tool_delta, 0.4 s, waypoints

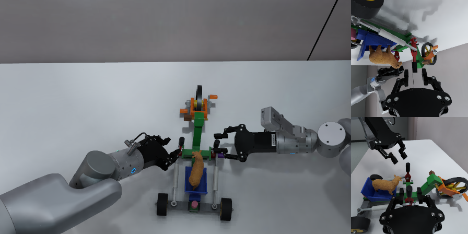R 111 935 386, -97 25 7, 7 -1 100, 30. L -14 909 364, 55 68 48, -65 -1 76, 30. Camera 1052, 0 90 44, 100 0 0

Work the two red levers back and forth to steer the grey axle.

R502499475501501499501 L513540444499499500501
